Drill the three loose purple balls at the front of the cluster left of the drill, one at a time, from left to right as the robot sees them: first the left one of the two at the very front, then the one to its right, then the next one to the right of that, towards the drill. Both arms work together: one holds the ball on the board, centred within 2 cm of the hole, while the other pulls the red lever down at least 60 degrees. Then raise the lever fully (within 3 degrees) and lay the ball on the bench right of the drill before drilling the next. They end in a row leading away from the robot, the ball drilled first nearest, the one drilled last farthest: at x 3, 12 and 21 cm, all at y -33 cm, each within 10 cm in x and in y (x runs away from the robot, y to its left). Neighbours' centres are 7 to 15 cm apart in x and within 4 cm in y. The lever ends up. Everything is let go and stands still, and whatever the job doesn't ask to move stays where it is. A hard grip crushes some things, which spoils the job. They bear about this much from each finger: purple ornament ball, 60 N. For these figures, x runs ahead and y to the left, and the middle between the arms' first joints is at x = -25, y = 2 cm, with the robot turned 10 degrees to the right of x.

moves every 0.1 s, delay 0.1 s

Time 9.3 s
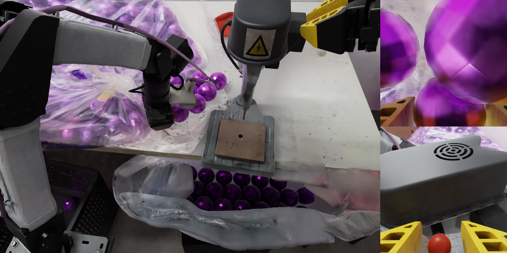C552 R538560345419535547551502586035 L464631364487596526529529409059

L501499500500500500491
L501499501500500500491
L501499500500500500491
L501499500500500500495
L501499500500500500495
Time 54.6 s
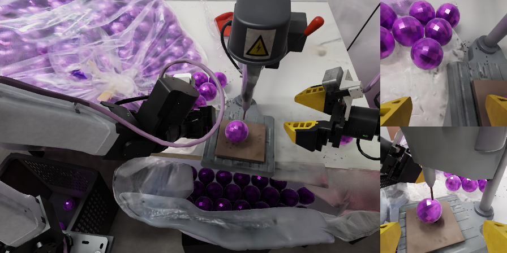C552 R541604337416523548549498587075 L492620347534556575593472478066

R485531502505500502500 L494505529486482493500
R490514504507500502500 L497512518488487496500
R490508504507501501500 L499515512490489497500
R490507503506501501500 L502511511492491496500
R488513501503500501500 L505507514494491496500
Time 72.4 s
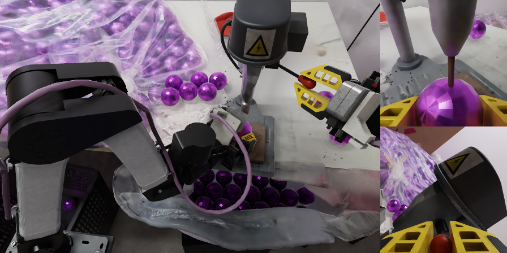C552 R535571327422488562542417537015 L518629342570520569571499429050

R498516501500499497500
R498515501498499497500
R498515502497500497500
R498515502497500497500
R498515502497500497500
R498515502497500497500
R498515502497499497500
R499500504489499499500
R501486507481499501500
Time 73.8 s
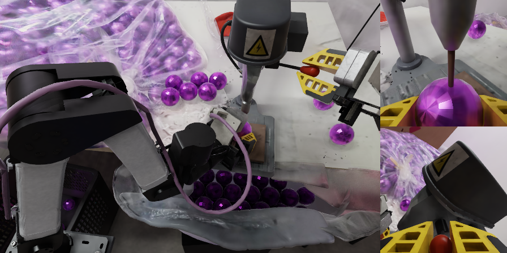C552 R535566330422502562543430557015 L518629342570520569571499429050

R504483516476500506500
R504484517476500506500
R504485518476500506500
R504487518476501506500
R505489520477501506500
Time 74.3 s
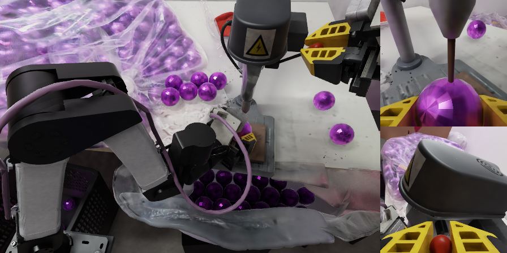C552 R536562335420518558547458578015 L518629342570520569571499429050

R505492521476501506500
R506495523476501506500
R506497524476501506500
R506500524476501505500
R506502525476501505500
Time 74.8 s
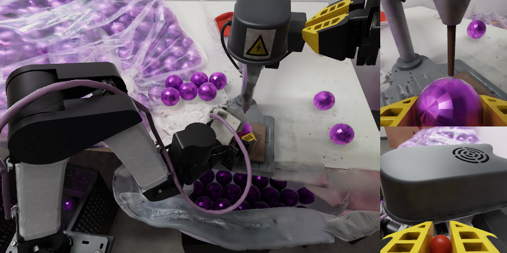C552 R537560341419530550549489587015 L518629342570520569571499429050

R505503519484501503500
R504503513493502501500
R503503509499502500540 L500500500500500500530
R503503510500502499540 L500500500500500500530
R503503509500502500524 L500497500500500499519
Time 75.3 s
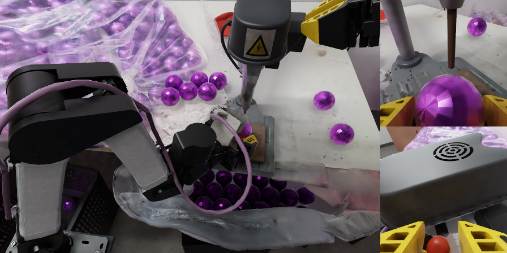C552 R538560346417536542549510587041 L518630342569522569571499429069

R503502507 L501491501501500497500
R502500505 L502489501502500496500
R502500503 L502489501502500496500
R509497489503499499500 L494487495502499496500
R516492476506497499500 L487485489502499496500
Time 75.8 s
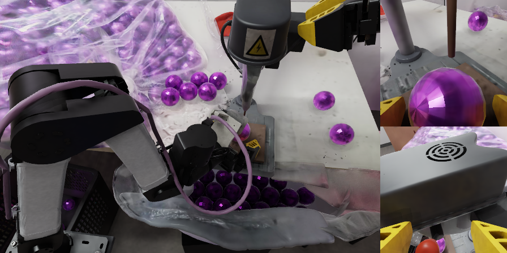C552 R539560348418536544550509586054 L518631342569523569571500429079

R515491472507496499500 L486486488502499496500
R515501470509495501500 L481481483502498496500
R515516473509495502500 L476478480502497496500
R513522480506496503500 L479480483501497496500
R503527488506496503511 L481479485501497496500
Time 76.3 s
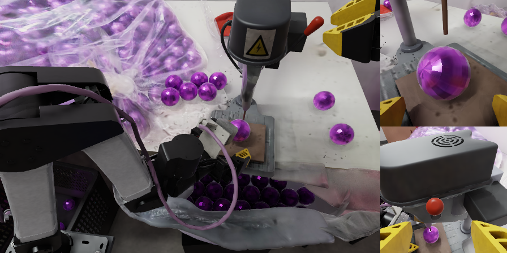C552 R546560342419534548551501586054 L512630335570524568569501428079

R493529492509496503511 L481482487501497497500
R491532492509496503507 L478485485500497499500
R489532493509497503500 L479486486500497500500
R487530495509496504500 L481488488500497501500
R486531493508496504500 L482491489499497502500
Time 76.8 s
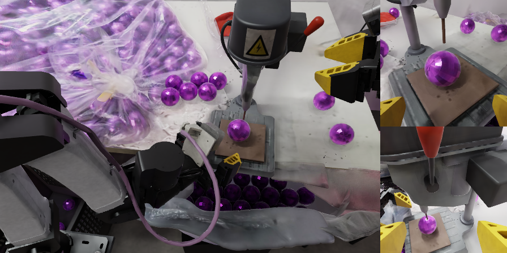C552 R548577340419531550552499585065 L505622327571520568569499428079

R486532493508496504511 L483491489499497501500
R486532493508496504511 L485490490499498500500
R488527494508497503506 L487492492
R488529496508497503500 L490497496
R487532497507497503500 L493502499499497501500
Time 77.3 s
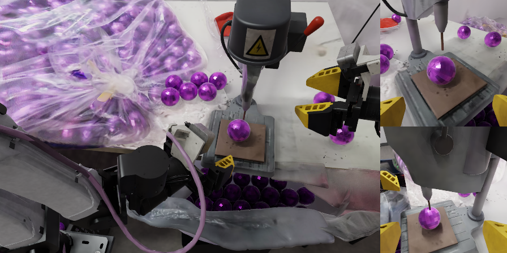C552 R544593338417526550551497586075 L501616323572518567569498427079

R489527497506498503500 L494505501499497502500
R488527498505498503500 L494505501
R488525500507499502500 L495504501
R485530500506499502500 L495504501
R484531500504500502500 L496503501
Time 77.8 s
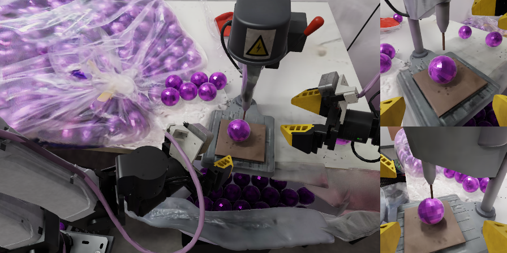C552 R540607338415522548549497587075 L500617322571519568569499428079

R488516501505500502500 L497501500
R489509503506501501500
R490506503506501501500
R489512500 L500498500
R490514498499500501500
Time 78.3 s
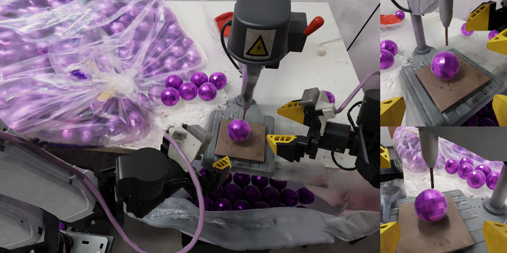C552 R535615339415519548548496587075 L499618322569520569571499429079

R491511497
R492508497499499500500
R493509496
R493509496498499500500
R493510496
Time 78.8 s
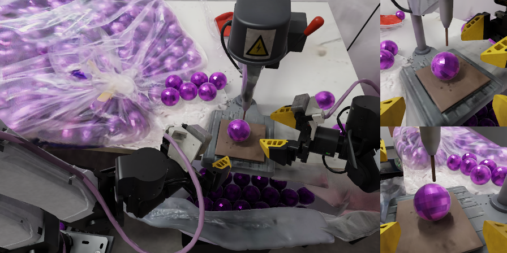C552 R533619340414520548548498588075 L499617322569520569571499429079

R493509497498499500500
R495506497
R496502497
R497501497
R497501497
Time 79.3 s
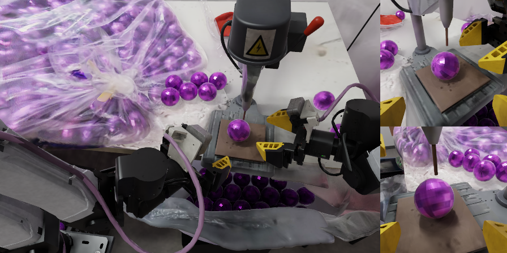C552 R531622339414521547548499588075 L499617322569520569571499429079

R498501497
R498501497
R498502497
R499502497
R499502498
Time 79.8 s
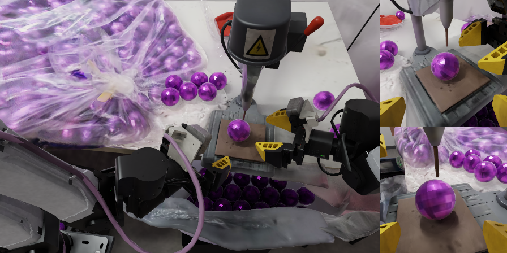C552 R531622339414520547547499588075 L499617322570520569571499429079

R500502498
R500502498
R500502498
R500502498
hold
hold
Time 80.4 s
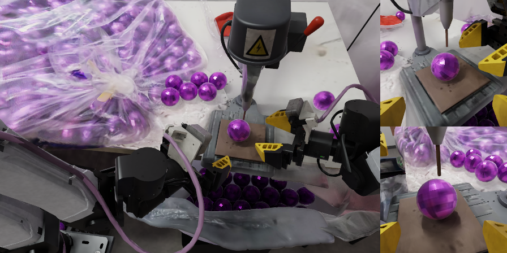C552 R530622339414521546547499588075 L499617322570520569571499429079

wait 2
R486503504
R472505508
R473504509
R478499516502502500500
R482496521504504501500
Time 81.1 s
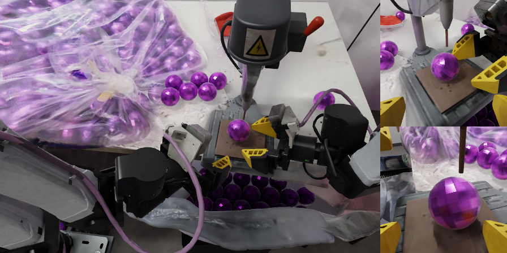C552 R522626338412523542544502590075 L499617322570520569571499429079

R484497521503504501495
R484498516502503501495
R492496512502503500491
R497494510503502501491
R500495509503502501491
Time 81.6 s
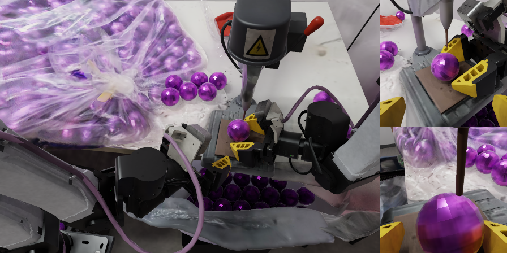C552 R517626342413523545546501589069 L499617322570520569571499429079

R500495508502501501491
R500495507502501500491
R500494507502501500491
R500495505502500500491
R501497503501500500491
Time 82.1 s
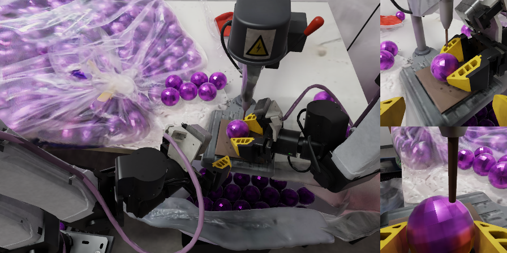C552 R517626343414522546547500588053 L499617322570520569571499429079

R501498502501500500495
R500498500501500500495
R510500501498498499495
R521501502495497498506
R532500509492500496500
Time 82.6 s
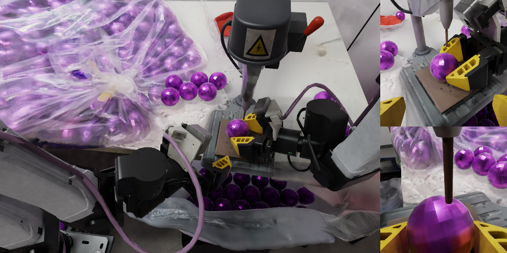C552 R518626344414523546547501588053 L499617322570520569571499429079

R537499513490503493500
R525501507491501494500
R523502507490502493500
R525505509488503492500
R524504510489503493500
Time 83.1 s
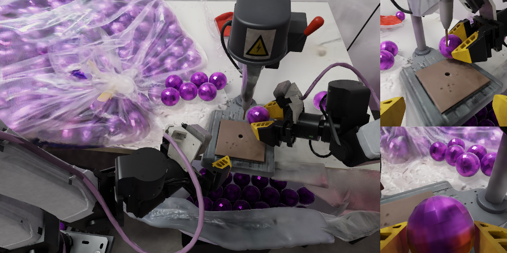C552 R531624352420532550554504584053 L499617322570520569571499429079

R528499517490505492500
R528501518489506491500
R528501518489506491500
R530500521490507491500
R531501522489508491500
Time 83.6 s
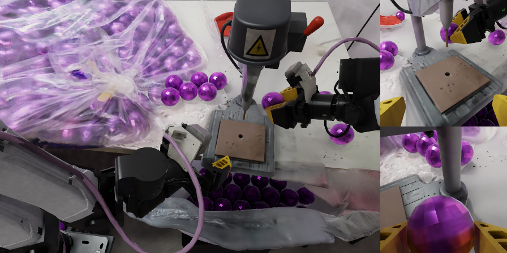C552 R542622362428544553562507579053 L499617322570520569571499429079

R529502520490508491500
R530505521489508491500
R531511521486508490500
R530514520486508491500
R531513520486508491500
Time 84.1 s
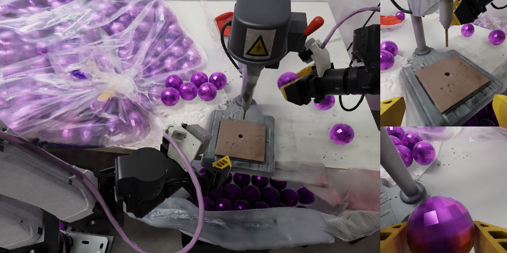C552 R553617374439555557571505571053 L499617322570520569571499429079

R532513520485509491500
R530512519486508491500
R531512520487508491500
R532514520487509491500
R531514520487508491500
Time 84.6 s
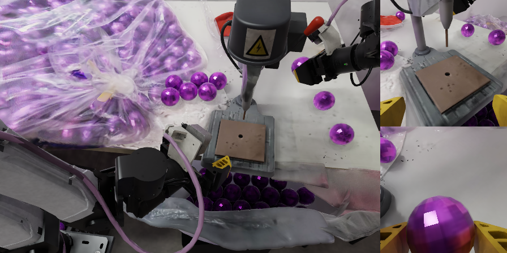C552 R565616386452566557579503562053 L499617322570520569571499429079

R531521521488509491500
R530526522488509491500
R527529519489508492500
R523537516490509492500
R519542513490509493500
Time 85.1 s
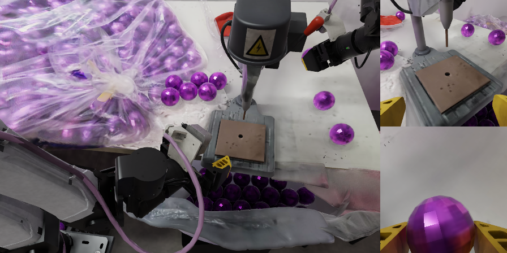C552 R575620398466576556585499553053 L499617322570520569571499429079

R513543508492507494500
R508542506494505496500
R504535501495503499500
R502529501497502500500
R501524499497502501500
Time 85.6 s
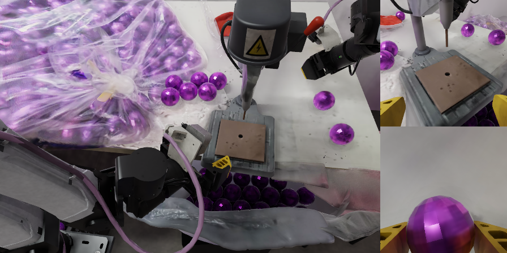C552 R580631401475581553588497548053 L499617322570520569571499429079

R500520498497501501500
R500518497497501501519
R500518496497501501519
R500518496497501501513
R499518496496501501500
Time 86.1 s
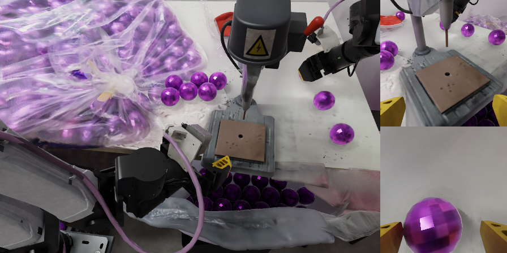C552 R580633402475581553588496547071 L499617322570520569571499429079

R499516496496501501500
R499511497
R502494491497500500500
R504479485497499500500
R505462481
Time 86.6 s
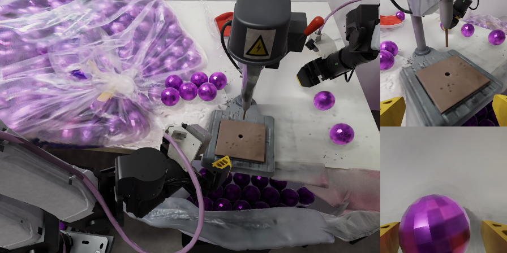C552 R580638400475583550589499546071 L499617322570520569571499429079

R506444479
R509431483
R509427486504499500500
R507434492506498500500
R504441495506498500500
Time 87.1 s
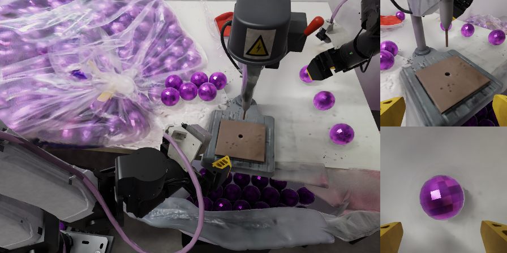C552 R583625394475585547589501545071 L499617322570520569571499429079

R501455497505497500500
R499465498505497500500
R498471498505497500500
R498473498505498500500
R499472499505498500500
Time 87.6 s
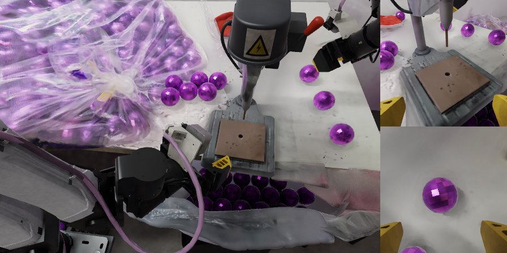C552 R584619393476585548589500545071 L499617322570520569571499429079

R499472499505498501500
R499475500505498501500
R499481501504498501500
R499491502
hold
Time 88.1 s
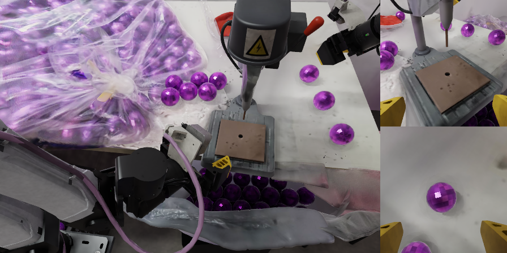C552 R584612393475582551589498546071 L499617322570520569571499429079

R500504500
R500504500
R500504500
R501504501
R500504501
R500504501
R500503501
R500503501
R500503501
R500504500
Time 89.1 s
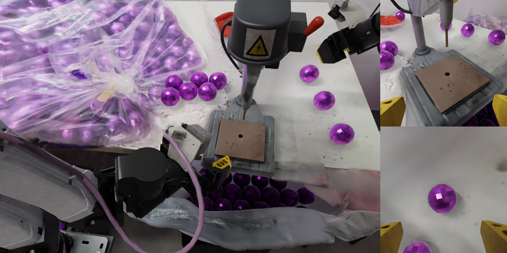C552 R584611393474582551588498547071 L499617322570520569571499429079

R500504500
R500504500
R500504500
R500504500
R500503500
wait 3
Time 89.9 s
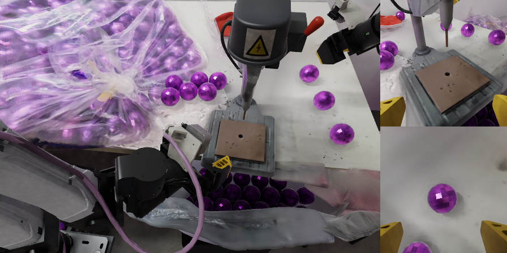C552 R584612393474582551588499547071 L499617322570520569571499429079

hold
hold
hold
hold
hold
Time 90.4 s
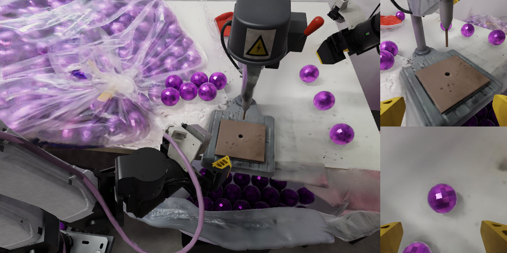C552 R584612393474582551588499547071 L499617322570520569571499429079

hold
hold
hold
hold
hold
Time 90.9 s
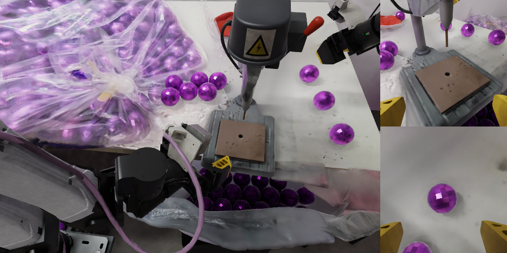C552 R584612393474582551588499547071 L499617322570520569571499429079

done
